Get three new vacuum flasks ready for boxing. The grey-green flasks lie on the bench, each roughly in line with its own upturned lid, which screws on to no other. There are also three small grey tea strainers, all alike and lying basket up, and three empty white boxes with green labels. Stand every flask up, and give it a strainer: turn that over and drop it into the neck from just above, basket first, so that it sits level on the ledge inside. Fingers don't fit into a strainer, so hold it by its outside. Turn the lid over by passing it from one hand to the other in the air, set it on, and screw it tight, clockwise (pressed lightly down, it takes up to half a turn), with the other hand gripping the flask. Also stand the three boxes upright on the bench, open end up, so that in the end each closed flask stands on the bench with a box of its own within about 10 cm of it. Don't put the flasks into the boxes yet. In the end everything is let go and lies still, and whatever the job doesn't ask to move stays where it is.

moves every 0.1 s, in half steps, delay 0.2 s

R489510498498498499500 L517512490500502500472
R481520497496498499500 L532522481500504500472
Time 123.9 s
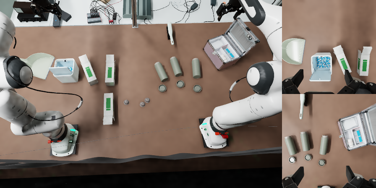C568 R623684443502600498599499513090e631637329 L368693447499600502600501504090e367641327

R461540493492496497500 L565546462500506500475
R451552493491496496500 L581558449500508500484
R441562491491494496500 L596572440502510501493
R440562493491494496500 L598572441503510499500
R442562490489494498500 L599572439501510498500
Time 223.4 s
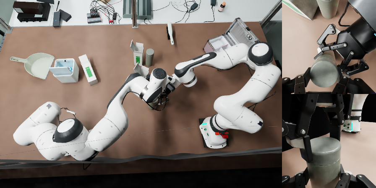C568 R521780349428531437434500575062e661689384 L524767352500600500599500488060e436680272

L496500502500604500490
L497500501500606500490
L499500502499604502490
R499500494 L501500503498604499490
L502500504498560499490
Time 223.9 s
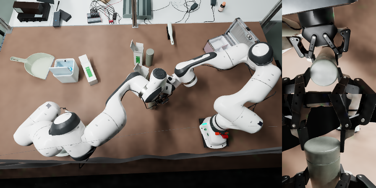C568 R521781350428531438434500576062e662689384 L523767352499600500546500411061e434674275

L502498504501516498490
L502498504
hold
L502498504
L502498504
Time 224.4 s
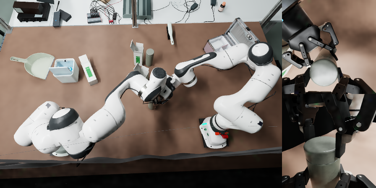C568 R521781349428531438434499575062e661689384 L523767351500600499512499401061e433672278

L502498504
L502498504
L502498504
L502498504
L502498504
L502498504
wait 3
R500500500498500499529 L502498504500498500517
R500500500498500499528 L502498504500498500517
R514494512498500499528 L502488504500498500517
R528490534501502498520 L495480494499498502512
R558476554501502498511 L481462499499492502500
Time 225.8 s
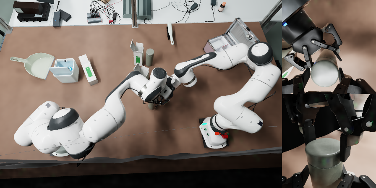C568 R521780348429530437433500575075e662688383 L524767353500600501511501401070e433671278

R574470562 L463452504497486501500
R555478544 L418468524496468502500
R527490521 L383488537497452501500
R502500504 L365504542499448502500
R503502507 L373502537498448499500
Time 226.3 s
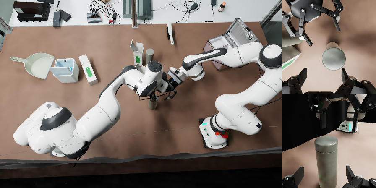C568 R533775359428531437434500575090e670680375 L514759358500600500528500404078e428666277

R507500512 L376502537497448501500
R507500507 L377504539498448499500
R505500503 L377508539498448499500
R505500503 L379510539498448499500
R503500502 L380512544498448499500
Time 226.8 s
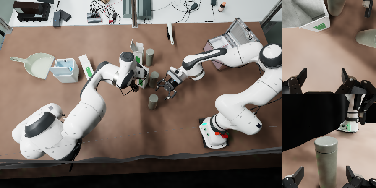C568 R533775359429531437434500575090e669680375 L481760371500600501569501428078e421660272

L382514546498448499500e496492509
R500500500 L384520547497450501500e500490522
R497500501 L386522551497450501500
R497502501 L388524554498450499500
L391528554498450499500
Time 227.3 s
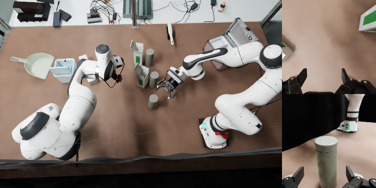C568 R533775360429531437434500575090e670680375 L449763385500600501595501468078e420659274

L392536555498452499500
R498502499 L396538560497452498500
R498504499 L400542562497452498500e513498591
R497504498 L400542562497454498500
R497502498 L412542559498456499500
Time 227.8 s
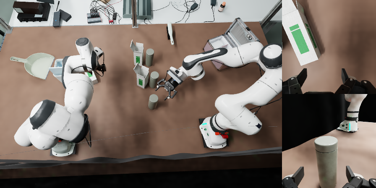C568 R533775360429531437434500575090e669680375 L419771402500600501599500512078e425660289

L417542555498458499500
L451542532498474499500
L481542514497488498500
L506524499
L505510496
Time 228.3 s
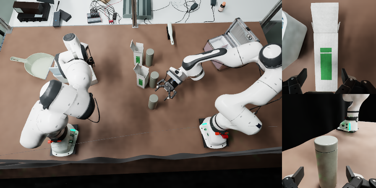C568 R533775359429531437434500575090e669680375 L398781416500600500590500543078e427662310

L505500496
L503500492
L503500492
L503500492
L503500495
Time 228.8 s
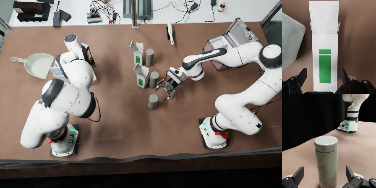C568 R533775359428531437434500575090e669680375 L399783416500600500590500543078e428663312

L502500497
hold
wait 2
L501520498
L501538498500502500500
L499566502
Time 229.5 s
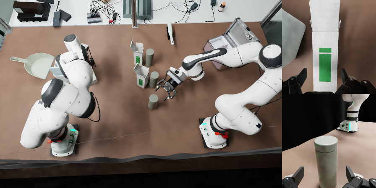C568 R533775359428531437434500575090e669680375 L399783415501600499590500544078e428664312

L497580505
L497568505
L500546507
L501518506
L499508504
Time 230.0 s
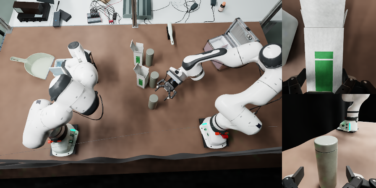C568 R533775359428531437434500575090e669680375 L399798414500600499590500543078e431669318

L497502505
L498502503
hold
hold
hold
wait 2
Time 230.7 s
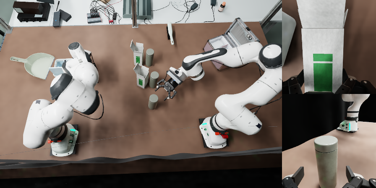C568 R533775359428531437434500575090e669680375 L399799415501600499590500543078e431669319

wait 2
L502500501500500500460
L500498500500500500460
L500492500500500500460
L500488500500500500460
L510460490498508496460
L519436479494518491460
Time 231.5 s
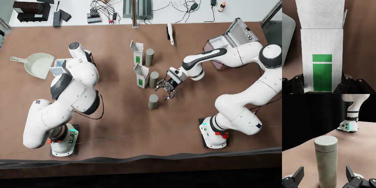C568 R533775359428531437434500575090e669680375 L399799415500600500590500543067e430668319

L542428449489540478490
L559438427484560467490
L570442412486566459490
L569436409490566457490
L569436402495564453490
